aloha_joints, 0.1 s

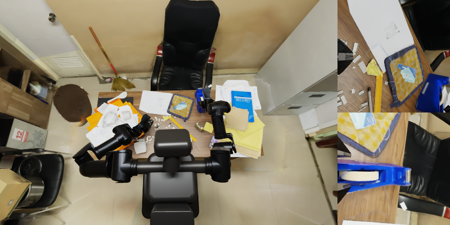R joints -17 -19 5 -102 -29 84 -9, 512 -273 141, 52 4 -86, 13 -99 3, 40. L joints -1 59 -40 -127 50 35 14, 356 140 133, 57 -46 -68, -64 -77 -2, 0. Camera -36 10 1388, 35 0 -94, -2 -100 0
[-0.017, 1.035, -0.699, -2.213, 0.876, 0.605, 0.252, 0.00, -0.303, -0.336, 0.087, -1.779, -0.505, 1.463, -0.160, 0.38]

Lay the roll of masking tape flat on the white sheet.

[0.137, 1.160, -0.669, -2.258, 0.875, 0.423, 0.283, 0.00, -0.464, -0.320, 0.126, -1.599, -0.498, 1.529, -0.140, 0.37]
